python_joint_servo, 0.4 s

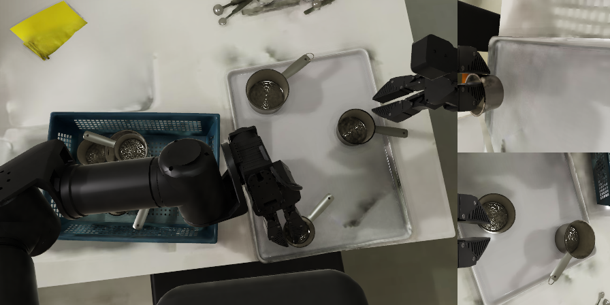R joints -104 -90 117 -123 -41 34 49, 372 -293 98, 8 44 -89, 96 -27 -4, 19. L joints -55 24 -85 -119 176 -16 83, 151 -86 58, -56 -19 -81, 24 -97 7, 12. Camera 163 -6 862, 20 1 -98, -12 -99 -4
right.servo_j([-1.808, -1.578, 2.042, -2.149, -0.723, 0.601, 0.861])
right.gripper.move(0.019)
left.servo_j([-0.957, 0.426, -1.478, -2.083, 3.079, -0.276, 1.457])
left.gripper.move(0.012)

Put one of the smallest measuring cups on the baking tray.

right.gripper.move(0.020)
left.servo_j([-0.933, 0.420, -1.494, -2.040, 3.056, -0.237, 1.440])
left.gripper.move(0.000)
